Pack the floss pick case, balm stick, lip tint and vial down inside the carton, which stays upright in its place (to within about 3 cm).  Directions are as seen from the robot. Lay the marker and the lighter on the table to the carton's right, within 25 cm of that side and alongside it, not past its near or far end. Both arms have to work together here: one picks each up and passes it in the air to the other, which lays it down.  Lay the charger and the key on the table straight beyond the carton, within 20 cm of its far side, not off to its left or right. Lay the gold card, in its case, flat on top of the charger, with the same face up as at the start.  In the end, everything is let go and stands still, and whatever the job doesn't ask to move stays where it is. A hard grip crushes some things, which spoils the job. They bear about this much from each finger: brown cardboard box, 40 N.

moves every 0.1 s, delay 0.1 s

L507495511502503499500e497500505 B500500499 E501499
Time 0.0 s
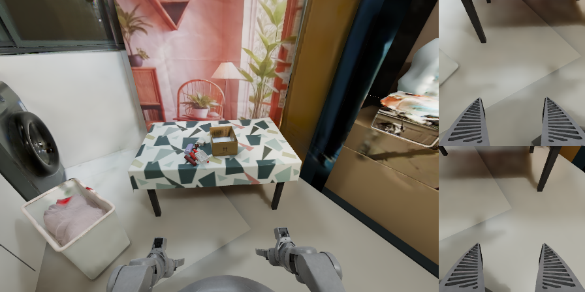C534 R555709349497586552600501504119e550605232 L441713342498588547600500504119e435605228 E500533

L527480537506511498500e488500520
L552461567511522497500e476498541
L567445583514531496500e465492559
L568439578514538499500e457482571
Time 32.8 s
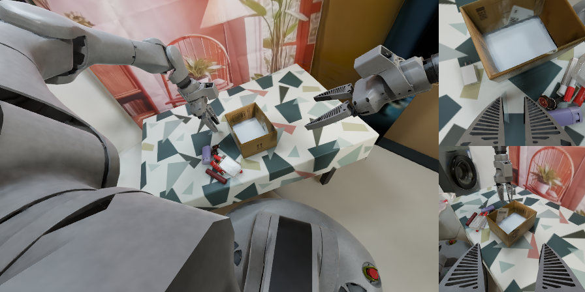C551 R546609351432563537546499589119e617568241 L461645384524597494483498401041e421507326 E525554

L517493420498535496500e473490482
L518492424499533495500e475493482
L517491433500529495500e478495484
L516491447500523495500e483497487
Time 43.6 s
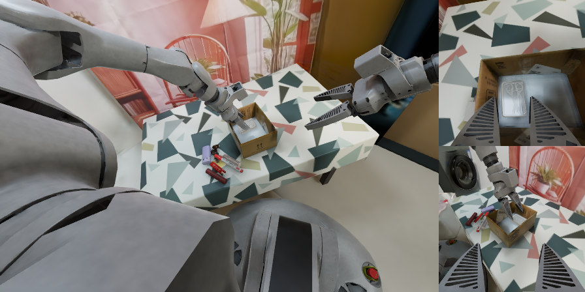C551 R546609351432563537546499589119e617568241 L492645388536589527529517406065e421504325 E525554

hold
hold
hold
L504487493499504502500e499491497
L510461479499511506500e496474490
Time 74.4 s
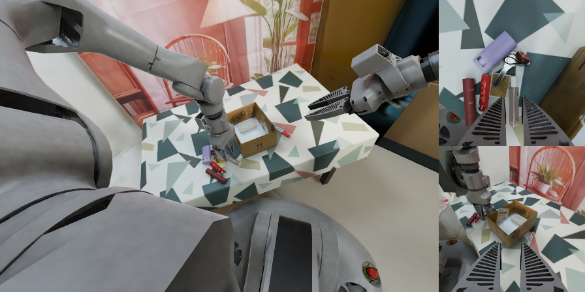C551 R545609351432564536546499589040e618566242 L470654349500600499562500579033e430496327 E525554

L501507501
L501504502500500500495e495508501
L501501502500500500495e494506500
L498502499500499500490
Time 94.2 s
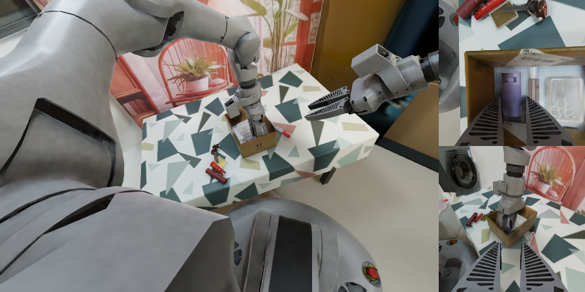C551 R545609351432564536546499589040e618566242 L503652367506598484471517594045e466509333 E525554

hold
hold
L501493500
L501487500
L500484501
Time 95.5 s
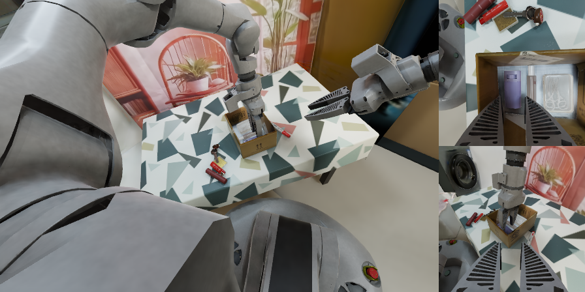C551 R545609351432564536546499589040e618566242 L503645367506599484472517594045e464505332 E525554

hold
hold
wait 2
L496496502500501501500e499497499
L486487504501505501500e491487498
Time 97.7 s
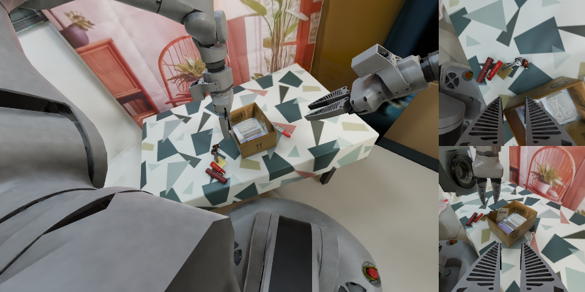C551 R545609351432564536546499589040e618566242 L474628357495599487517514598045e440483324 E525554

L471543452499525502500e485514503
L480541442497526499500e484514503
L492533439496524497500e485514502
L499524445496519495500e487512502
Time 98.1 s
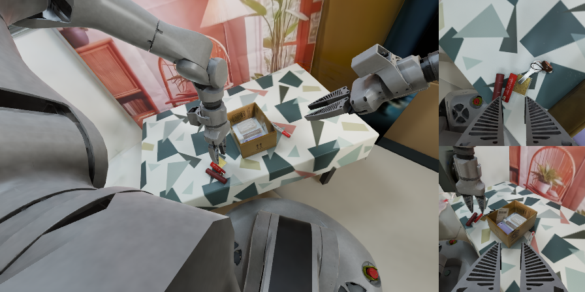C551 R545609351432564536546499589040e618566242 L464644339488599489548515586045e434488325 E525554

L502514461497511496500e491507500
L503505483498504498500e496503500
L502502497
hold
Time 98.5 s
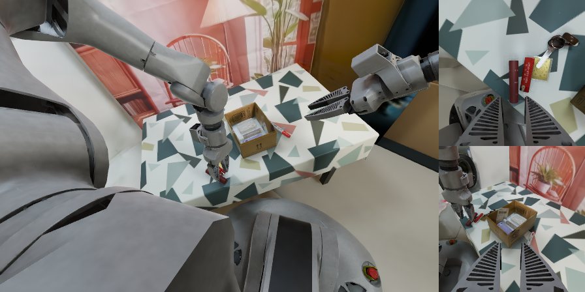C551 R545609351432564536546499589040e618566242 L464649326490599487560516578045e431491325 E525554

hold
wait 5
L502504498501501499495
L505508495501501499495
L503511494501500500495
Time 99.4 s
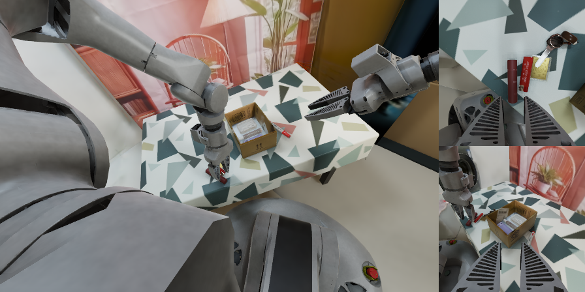C551 R545609351432564536546499589040e618566242 L465650326491599488561515578041e431492325 E525554

L498513496
L496512496e494515504
L497511498e492515503
L496511496
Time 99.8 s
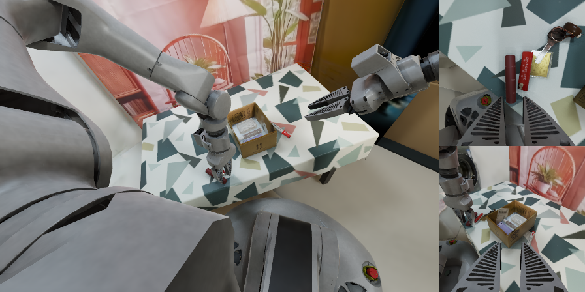C551 R545609351432564536546499589040e618566242 L466654325491599489562514577037e431496327 E525554

L496507497
L497505501
L498505503
L499504502500500500495e495506500
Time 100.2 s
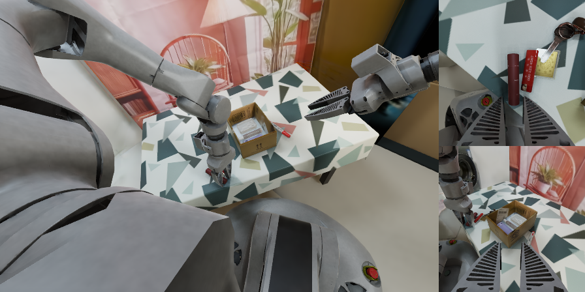C551 R545609351432564536546499589040e618566242 L465657323491599488561515578037e430499328 E525554

L499502501500500500495e495505500
L497501499500499500490
L497500500500499501490
L498500500500500501490
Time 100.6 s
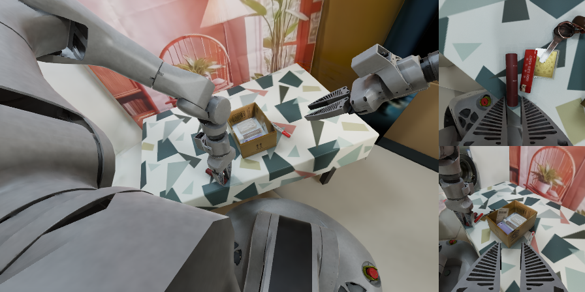C551 R545609351432564536546499589040e618566242 L465657324492599488561515578025e429500328 E525554

L498500500500500501490
L498500500500500500495
L498500500500500500490
L499500500500500500495
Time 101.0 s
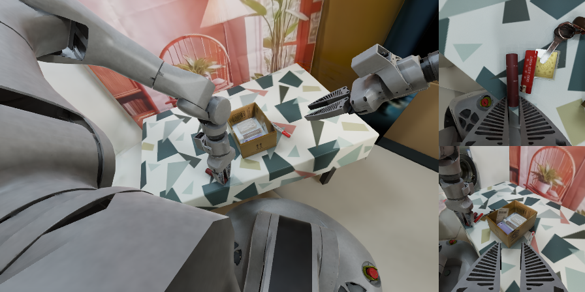C551 R545609351432564536546499589040e618566242 L465658324491599488561515578020e429500328 E525554

L500500500500500500495
L500493500500500500495
L500487500500500500505
L501484500
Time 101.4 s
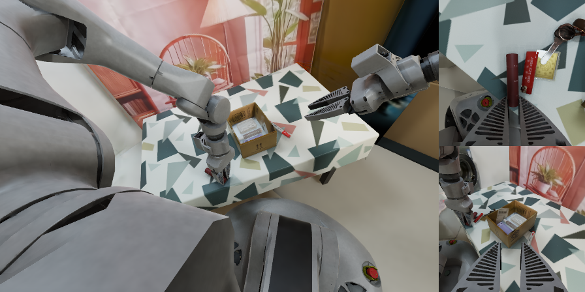C551 R545609351432564536546499589040e618566242 L465656324491599488561515578020e429499327 E525554

L501484500
L500487500
L500493500e491500496
L500497499e492503498
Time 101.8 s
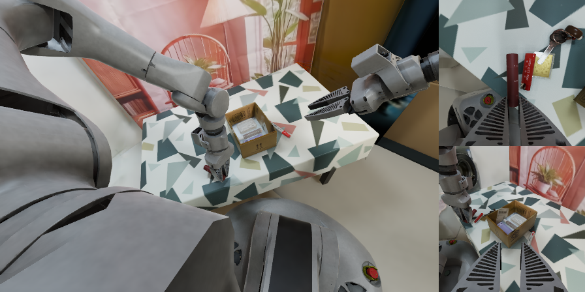C551 R545609351432564536546499589040e618566242 L465651324491599488561515577020e427496326 E525554

hold
hold
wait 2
L499499505501499501500e502499500
L494497519502496503500e508496502
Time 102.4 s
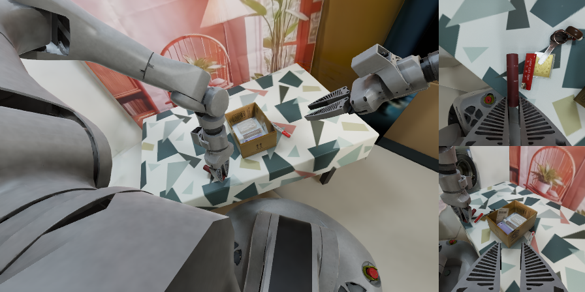C551 R545609351432564536546499589040e618566242 L465651324491599488561515578020e426496325 E525554

L489494537504491507500e518492503
L489487555507487509500e527488505
L492481565508484510500e535486504
L500473569509481509500e540485503
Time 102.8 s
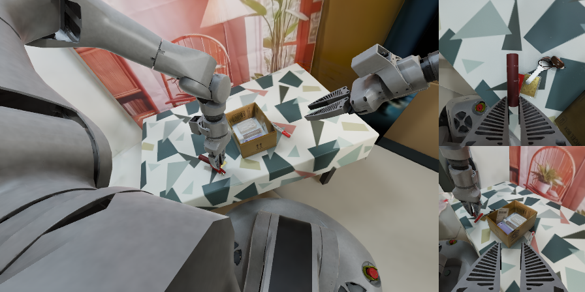C551 R545609351432564536546499589040e618566242 L461647340483598492548516586020e433493327 E525554

L513466569510479507500e545485501
L527461563510479504500e548485498
L542458555509480500500e549487495
L554457544507481497500e548489492
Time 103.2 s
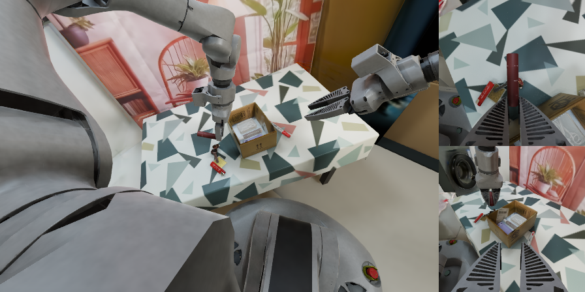C551 R545609351432564536546499589040e618566242 L468634364478597497519508598020e450488327 E525554

L562458533506483495500e545491490
L564462522505486494500e540493489
L559469513503489494500e534496489
L547476506501492494500e526498491
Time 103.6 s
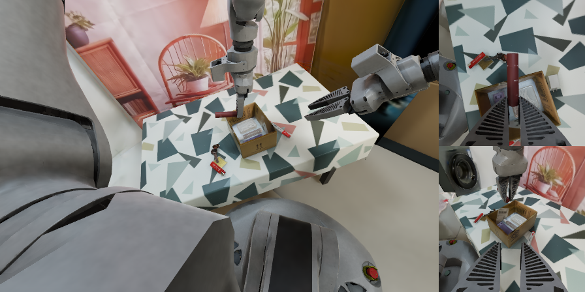C551 R545609351432564536546499589040e618566242 L491619376485599499496501600020e466484324 E525554

L530486502501495496500e516499494
L513493501e507499497
L504497502
L502498503
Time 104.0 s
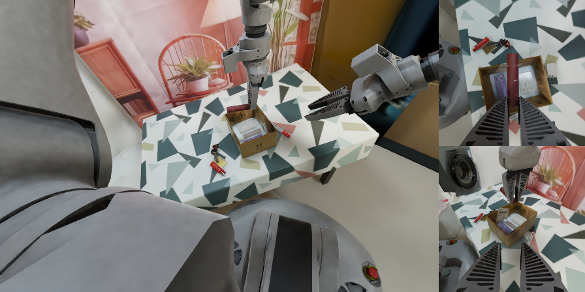C551 R545609351432564536546499589040e618566242 L501614376490599499491500600020e472484322 E525554

L502498502
L501498502
L501498501
hold
hold
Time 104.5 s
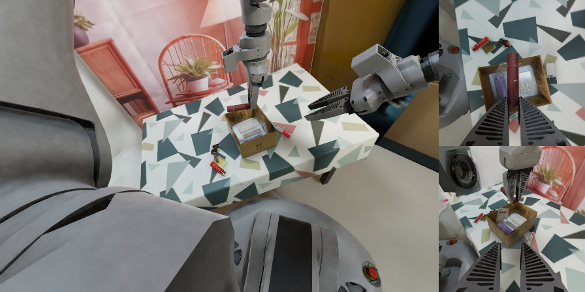C551 R545609351432564536546499589040e618566242 L502614377490599499490500600020e472484322 E525554

hold
L502509503500499499500e502507503
L508532507500495496500e503522511
L512559511500490493500e503541519
L509575510500488492500e502553521
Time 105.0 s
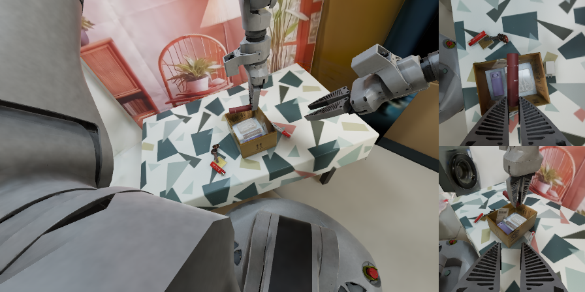C551 R545609351432564536546499589040e618566242 L504621380493600500485499599020e472488324 E525554

L502574508500487494500e500552518
L498554504499491497500e500539512
L498527499499496499500e500520505
L499509499
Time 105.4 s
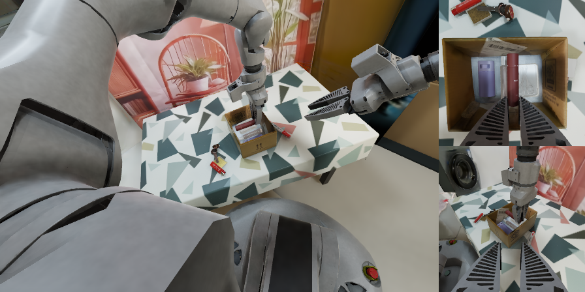C551 R545609351432564536546499589040e618566242 L505643383500600500471500596020e473504330 E525554

L501502499
L502502499
L502501499
L502501499
L501501499
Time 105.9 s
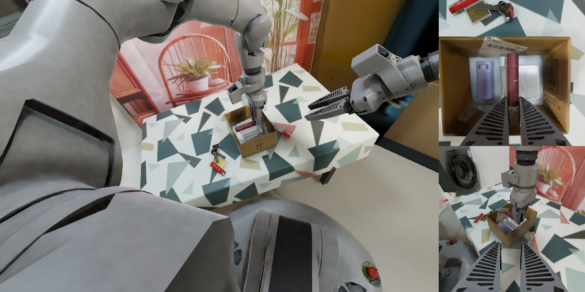C551 R545609351432564536546499589040e618566242 L505644384500600501471499596020e473505330 E525554

hold
L501505499
L501508498499500499500
L500507499
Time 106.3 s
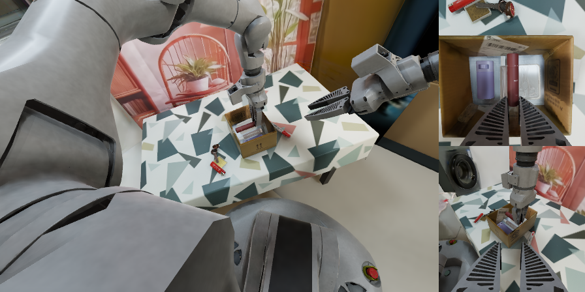C551 R545609351432564536546499589040e618566242 L505646383500600500471500596020e473506330 E525554

L500505500
L499505502
L499504502500500500514
L499502501500500500508
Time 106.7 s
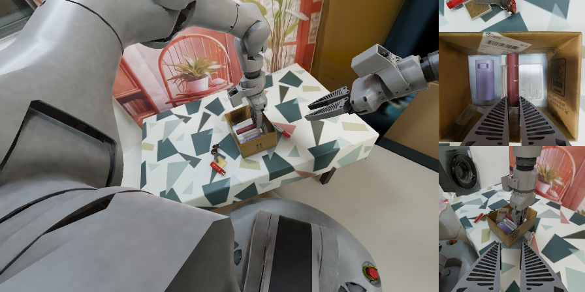C551 R545609351432564536546499589040e618566242 L505648383501600499470501595022e473507331 E525554

hold
hold
hold
hold
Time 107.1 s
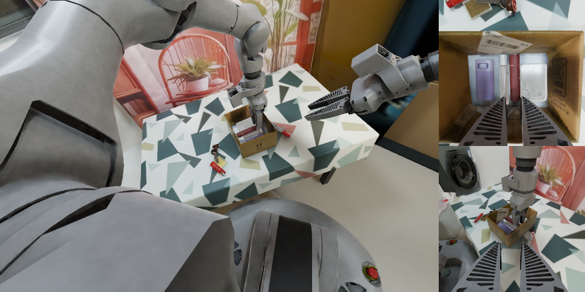C551 R545609351432564536546499589040e618566242 L505648383501600499470501595028e473508331 E525554

L499494501
L499488501
L499483501
L498482500
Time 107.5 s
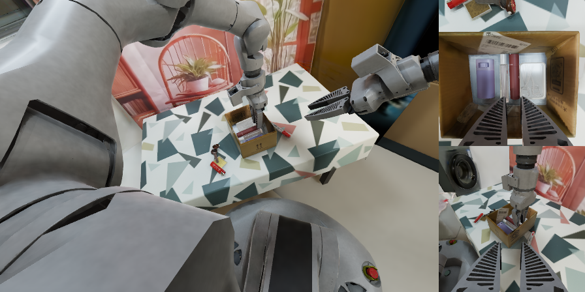C551 R545609351432564536546499589040e618566242 L506646383502600499471501596028e472506331 E525554

L498485500
L498492500
L498497499
L498498499
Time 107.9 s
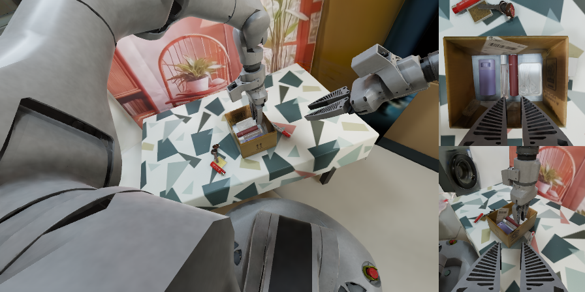C551 R545609351432564536546499589040e618566242 L506642383502600500471501596028e472503330 E525554

L498498499
L498498499
L498498499
hold
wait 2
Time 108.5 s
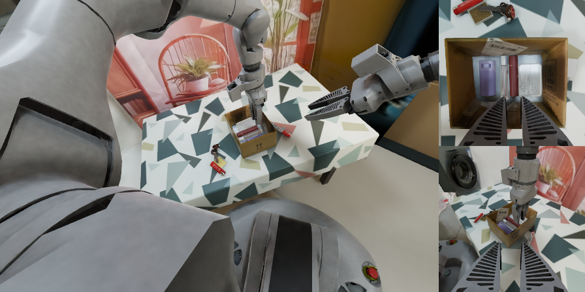C551 R545609351432564536546499589040e618566242 L505642383501600499471501596028e471503330 E525554

hold
L498499498500501501500e500498499
L495495494501504502500e497492499
L489491489501507504500e493484497
L483485487502510505500e489477496
L478481483503512506500e486471493
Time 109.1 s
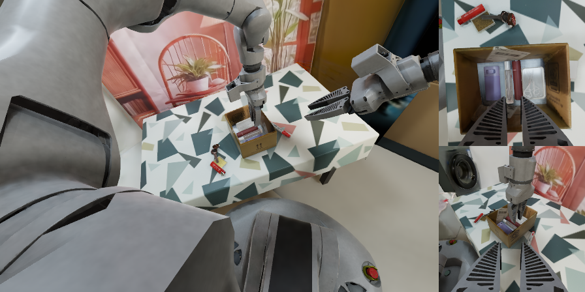C551 R545609351432564536546499589040e618566242 L502640379498600499477500597028e470499329 E525554

L476478479504514506500e483467491
L474477476504515507500e482466489
L473476474503516506500e481467487
L474477474503516506500e481468486
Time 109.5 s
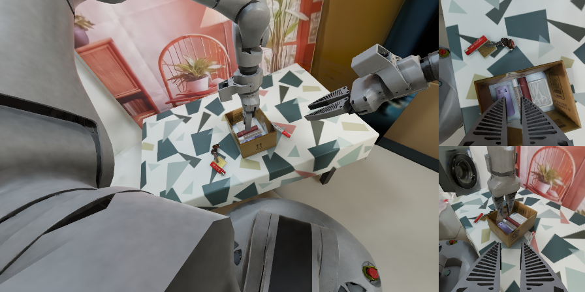C551 R545609351432564536546499589040e618566242 L492632368488599503496496600028e463487326 E525554

L479479476503514504500e482472486
L481483479503512503500e484477487
L485487484503509502500e487482489
L492491491502506501500e492489493
